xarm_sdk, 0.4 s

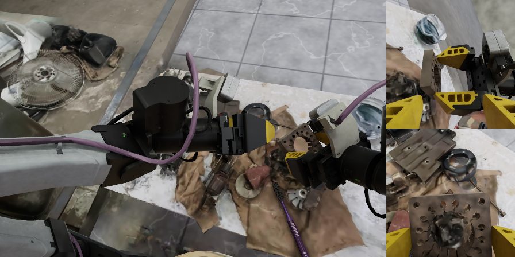R 332 -93 106, 44 65 -63, 80 -60 -6, 69. L 308 -5 171, 44 -84 -31, -32 -47 82, 54. Camera 95 -23 561, 42 30 -86, 33 -93 -16
right.set_servo_cartesian([331.9, -93.4, 106.4, -174.2, -50.9, 48.5])
right.set_gripper_position(622)
left.set_servo_cartesian([307.6, -5.1, 171.0, 110.9, -28.3, 17.2])
left.set_gripper_position(484)

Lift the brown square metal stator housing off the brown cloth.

right.set_servo_cartesian([336.7, -86.3, 142.9, -178.9, -58.0, 53.7])
right.set_gripper_position(250)
left.set_servo_cartesian([307.7, -5.1, 171.1, 110.8, -28.4, 17.2])
left.set_gripper_position(483)
